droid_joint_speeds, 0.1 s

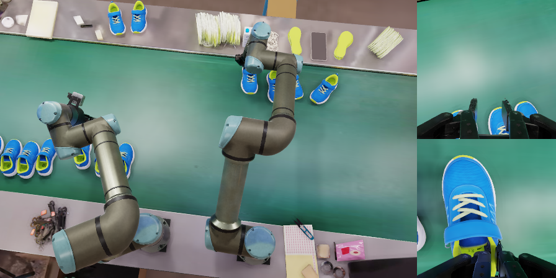R joints 86 -42 60 -109 -83 -3, 797 -104 61, 1 12 -99, 0 99 12, 7. L joints 118 -95 115 -125 -103 -138, 399 508 229, 33 -9 -94, -26 -97 0, 35. Camera -132 -39 1714, 32 4 -95, 12 -99 0

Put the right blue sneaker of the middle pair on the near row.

[0.24, -0.18, 0.28, -0.07, -0.07, -0.62, 1.00, 0.00, 0.00, 0.00, 0.00, 0.00, 0.00, 0.59]
